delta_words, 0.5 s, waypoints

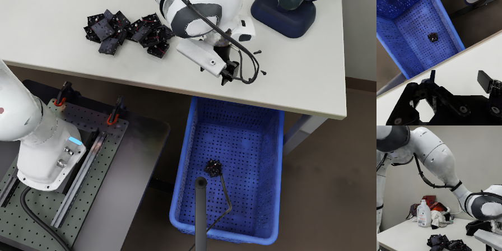R 77 723 468, 0 100 -9, -75 6 65, 79. Camera 831, 0 92 39, 100 0 0

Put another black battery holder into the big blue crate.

R left 169 up 14 away 163 tipnear 8 ccw 58 tipright 5 close 1
